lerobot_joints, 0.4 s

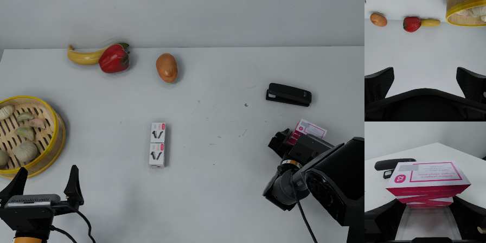R joints 35 117 -26 69 -59 -4, 329 -278 20, 74 -43 -52, -52 -86 -1, 86. L joints 2 -3 0 -3 17 -1, 183 300 196, 98 4 -20, -5 100 -3, 100. Camera 3 2 830, 43 4 -90, 3 -100 -3
{"right_j1.pos": 34.9, "right_j2.pos": 117.4, "right_j3.pos": -26.3, "right_j4.pos": 69.0, "right_j5.pos": -58.6, "right_j6.pos": -4.2, "right_grip.pos": 86, "left_j1.pos": 2.4, "left_j2.pos": -2.9, "left_j3.pos": -0.5, "left_j4.pos": -3.2, "left_j5.pos": 16.7, "left_j6.pos": -1.3, "left_grip.pos": 100}

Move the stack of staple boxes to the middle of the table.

{"right_j1.pos": 34.8, "right_j2.pos": 118.0, "right_j3.pos": -26.7, "right_j4.pos": 69.3, "right_j5.pos": -58.4, "right_j6.pos": -4.6, "right_grip.pos": 77, "left_j1.pos": 2.4, "left_j2.pos": -2.9, "left_j3.pos": -0.5, "left_j4.pos": -3.2, "left_j5.pos": 16.7, "left_j6.pos": -1.3, "left_grip.pos": 100}
